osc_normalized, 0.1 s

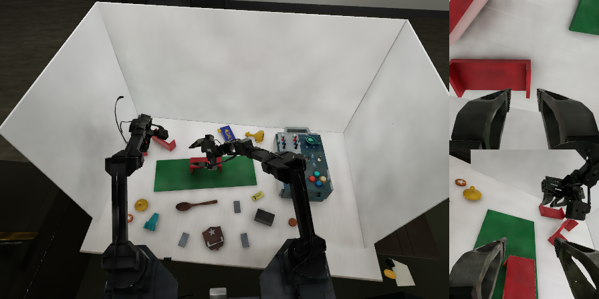R 441 95 153, 12 91 -40, 94 3 35, 65. L 561 356 52, -3 33 -94, -99 -16 -2, 32. Camera -167 -8 1059, 57 -4 -82, -6 -100 1

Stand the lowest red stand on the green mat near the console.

[0.000, 0.000, 0.000, 0.000, 0.000, 0.000, -1.00, -0.004, 0.008, -0.017, 0.000, 0.000, 0.000, 0.04]
